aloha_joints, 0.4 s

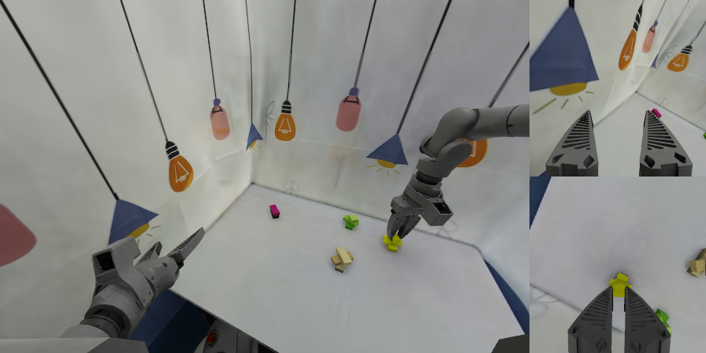R joints 44 -63 -136 -79 -57 67 15, 313 -445 52, 0 0 -100, -2 100 0, 26. L joints 141 -17 -9 -167 -16 32 -12, 213 256 171, 93 -1 -37, 11 -95 30, 119. Base. Camera -118 24 588, 84 0 -55, -1 -100 -1
[2.456, -0.300, -0.162, -2.916, -0.280, 0.552, -0.202, 0.99, 0.759, -1.107, -2.380, -1.370, -0.996, 1.175, 0.270, 0.22, 0.000, 0.000, 0.000]

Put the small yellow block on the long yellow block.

[2.456, -0.300, -0.162, -2.916, -0.280, 0.552, -0.202, 0.99, 0.783, -1.093, -2.422, -1.370, -0.997, 1.163, 0.245, 0.41, 0.000, 0.000, 0.000]
